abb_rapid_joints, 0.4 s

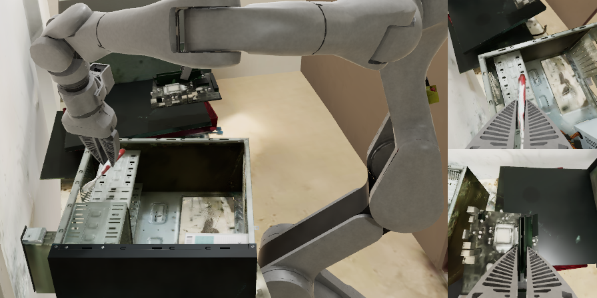R joints 70 -67 -149 -116 132 -52 -28, 329 -267 238, 24 12 -96, 33 -94 -4, 14. L joints -38 43 122 -84 -44 19 -64, 409 139 228, -6 -31 -95, -99 13 2, 13. Base. Camera -9 1151 978, 13 -82 -56, -99 -16 0
T_ROB_R: MoveAbsJ [69.8,-66.7,-149.2,-115.8,131.8,-51.7,-27.7], vmax, fine, tool0;
T_ROB_R: g_MoveTo 14.3;
T_ROB_L: MoveAbsJ [-38.4,42.6,122.4,-84.4,-43.6,19.5,-63.7], vmax, fine, tool0;
T_ROB_L: g_MoveTo 13.5;
Set_base [0.0,0.0,0.0];

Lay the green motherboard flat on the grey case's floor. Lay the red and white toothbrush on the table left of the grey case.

T_ROB_R: MoveAbsJ [67.8,-63.8,-145.4,-117.5,124.6,-53.2,-19.7], vmax, fine, tool0;
T_ROB_R: g_MoveTo 0.0;
T_ROB_L: MoveAbsJ [-41.2,48.5,125.9,-87.9,-36.1,9.8,-67.4], vmax, fine, tool0;
T_ROB_L: g_MoveTo 0.0;
